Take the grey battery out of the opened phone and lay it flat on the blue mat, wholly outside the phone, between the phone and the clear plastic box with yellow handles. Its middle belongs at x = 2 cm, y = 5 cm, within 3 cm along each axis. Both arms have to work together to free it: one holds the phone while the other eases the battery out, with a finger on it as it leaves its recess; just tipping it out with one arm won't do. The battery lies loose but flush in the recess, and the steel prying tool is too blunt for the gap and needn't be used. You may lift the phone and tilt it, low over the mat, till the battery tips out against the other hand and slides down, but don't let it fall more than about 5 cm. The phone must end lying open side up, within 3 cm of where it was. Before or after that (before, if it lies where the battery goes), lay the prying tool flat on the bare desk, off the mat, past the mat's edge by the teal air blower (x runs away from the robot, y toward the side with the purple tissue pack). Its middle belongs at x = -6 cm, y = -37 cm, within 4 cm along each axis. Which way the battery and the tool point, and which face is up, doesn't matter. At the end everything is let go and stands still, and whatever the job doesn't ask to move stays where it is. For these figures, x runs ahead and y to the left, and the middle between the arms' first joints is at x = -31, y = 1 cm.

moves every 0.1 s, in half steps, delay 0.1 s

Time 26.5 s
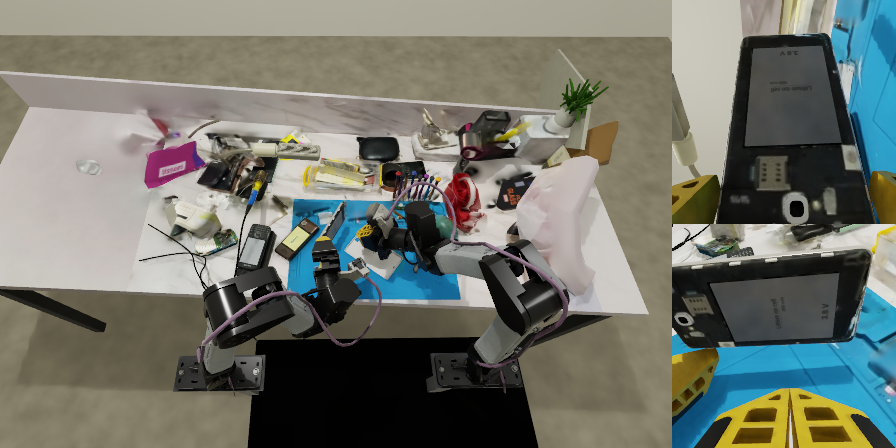C562 R517719357415543532542516589000 L495716347490514598509599487077

R494496509508500504500 L510464507509500486490
R496498508505500504500 L510464507509500486490
R496500508505500504500 L510464507508500487490
R496500505 L510466507508500487490
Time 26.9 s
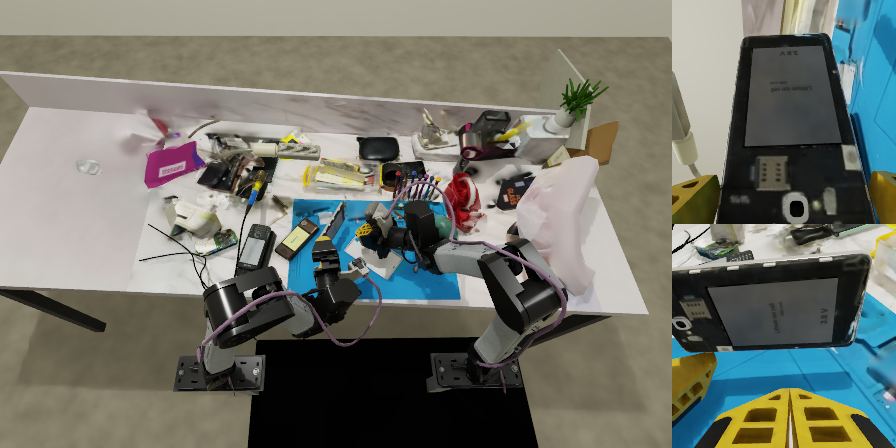C562 R516718358415542532542515590000 L495716348490514599509599487077

R498500507 L510466507508500487490
R498500507 L510466507508500487490
R498500507 L510466507508500487490
R498500507 L510466507508500487490
R498500507 L510466507509500488490
R496500505 L508470507507500490490
L505476504506500491490
L502482503505500494490
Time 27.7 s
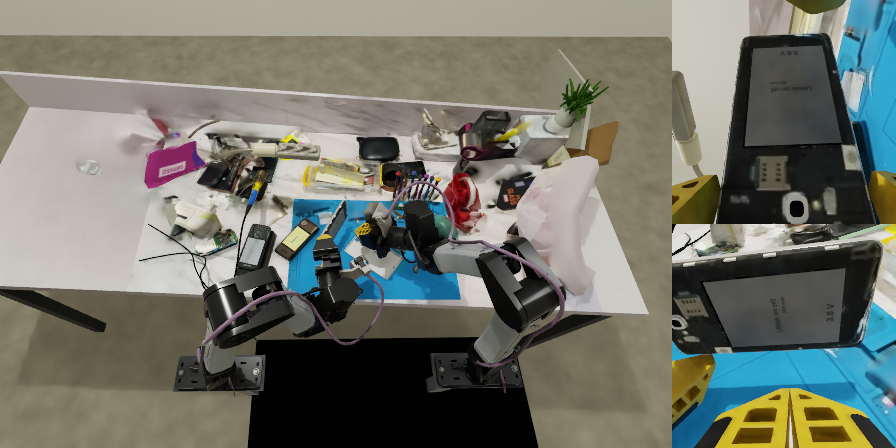C562 R516718358415541533541514590000 L496714348490512599512599489077

L501482502504500495490
L501484502504500495490
L500486503
R502504499 L500486503
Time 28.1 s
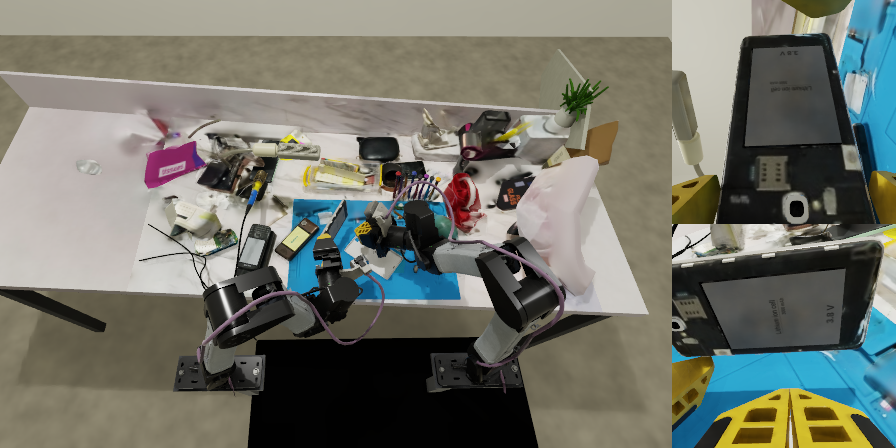C562 R516718359414540533541514590000 L496714348490511599513599490077

R502504499 L501486502
R502504499 L501486502
R502504499 L500486503
L500486503
L501486502
L500486503
L500486503
L501486502
R492504503 L501488502502500499490
R482506509 L501490502502500503490
R469508516 L500494500502500509490
R459500526 L500496500501502514490
R459494531 L500500500500502517490
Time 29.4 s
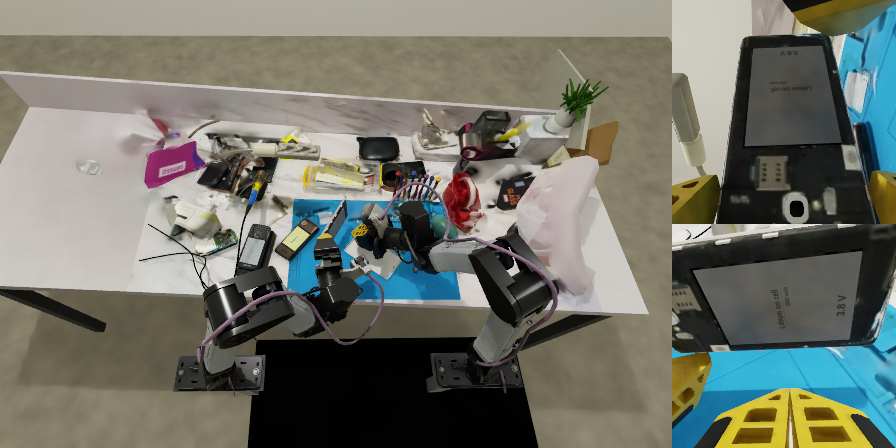C562 R513721359414541531540516590000 L496713348490511599510599490077

R464492532506504501500 L500504500500502520490
R473494528504506499500 L500508500499502518490
R480496523503506500500 L499512498499502518490
R487494520503506500500 L499510498499502521490
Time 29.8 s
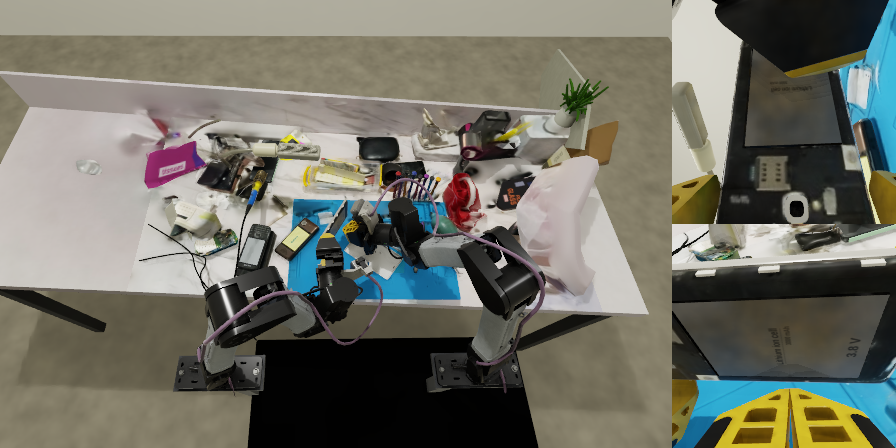C562 R507721362414541531539515591000 L496713348490510599502599490077

R489494518 L499508498498502524490
R491496514 L499508498495504534490
R492498513 L499508498496504541490
R492504509 L499510498495504549490
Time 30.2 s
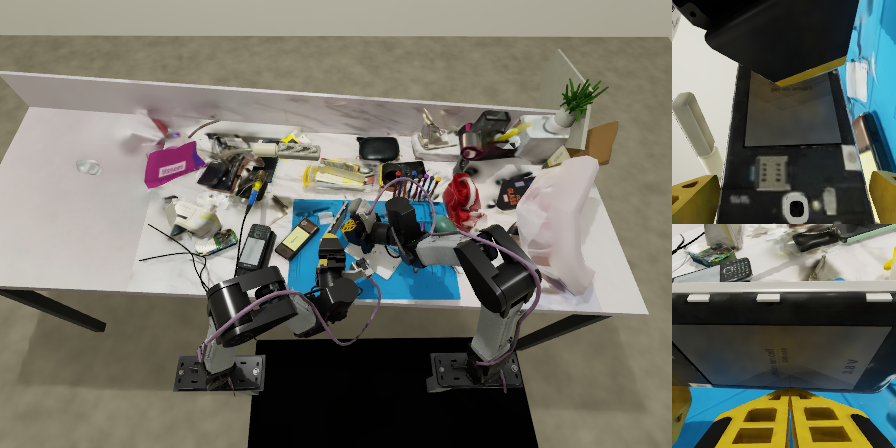C562 R506722362414541531540515590000 L497714348490510599490599489077

R492508509 L499510498494506555490
R490510507 L499510498494506552490
R489512506 L499510498495506549490
R492506506 L499510498495504536490
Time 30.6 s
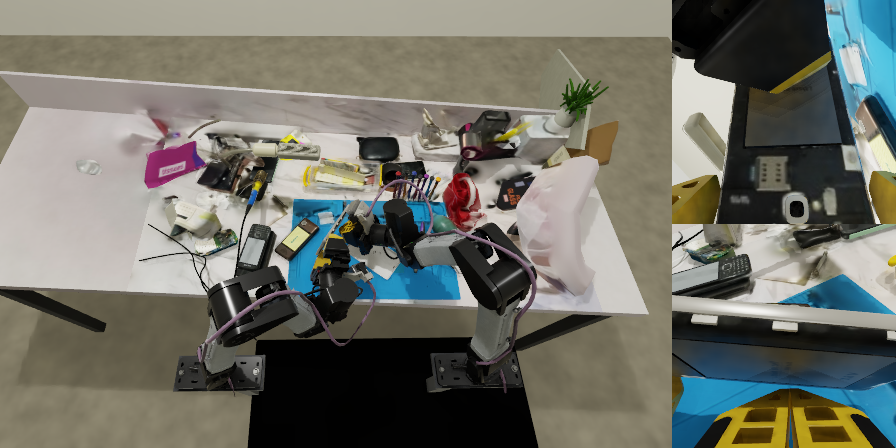C562 R505724362414541531540515590000 L497714348490510599468594487077

R492504506 L499510498497504530490
R492504506 L499510498498502527490
R494504505 L499510498497502520490
R495504506 L499510498498502514490
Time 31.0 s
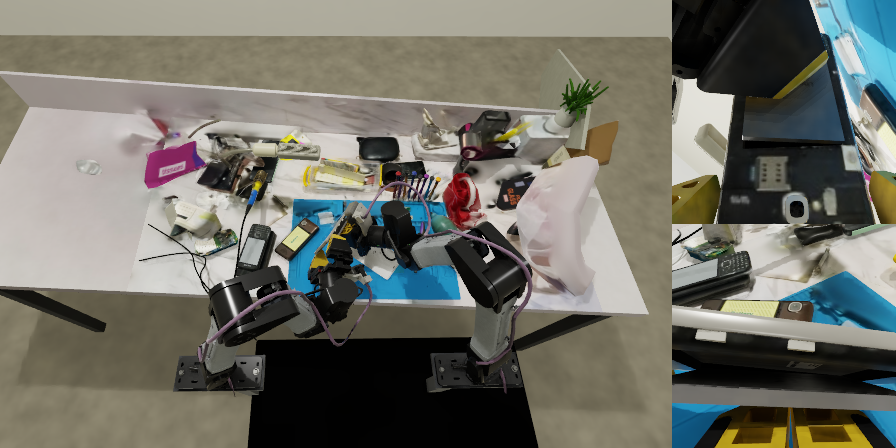C562 R504726362414541531540515590000 L497714348490510599455588486077

R496500508 L500508497499502508490
R498498507 L500508497499502506490
R498498507 L500508497
R498496507 L500508497
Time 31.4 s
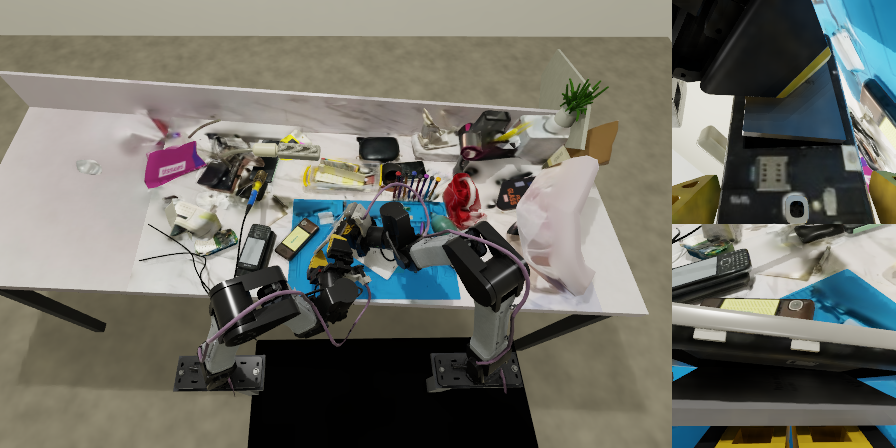C562 R504726362414541531540515590000 L496714348489510599452587486077

R498496507 L500510497
R498498507 L500510497
R498498507 L500510497
R499496506 L500508497
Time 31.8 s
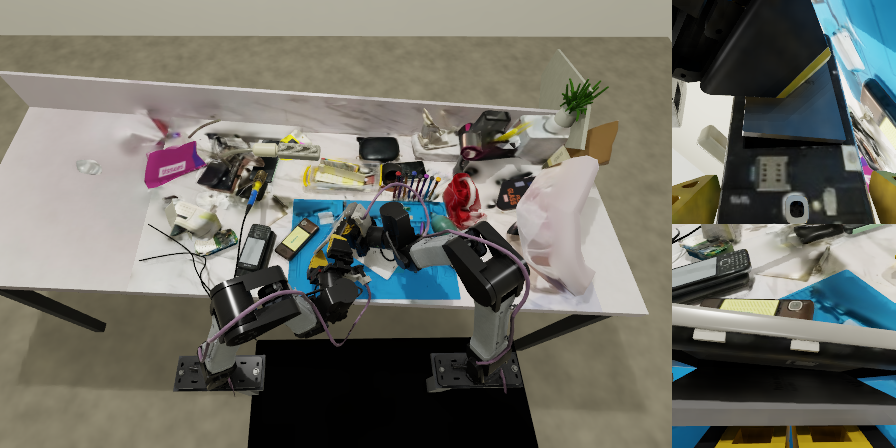C562 R504726362414541531540515590000 L496714348489509599452587486077

R499496506 L500508497
R498496507 L500508497
R499496506 L500508497
R498496507 L500508497
R499496506 L500506497
R498496507 L499506498
R499496506 L499504498
